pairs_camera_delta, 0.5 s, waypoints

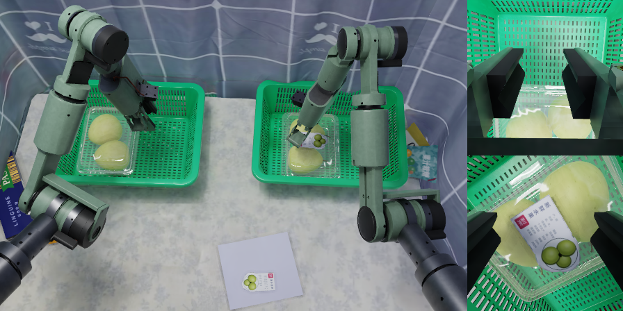R 160 -55 1208, -9 40 91, 60 -71 37, 63. L -180 -82 1162, 22 39 90, -3 92 -39, 28. Camera 1180, 0 -42 -91

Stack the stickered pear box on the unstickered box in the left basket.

R: position x=-22 y=-1 z=-2 rotation rx=+2.9 ry=-4.7 rz=-11.5 grip=-3 | L: position x=+0 y=+0 z=+0 rotation rx=+0.1 ry=+0.2 rz=+0.2 grip=+2
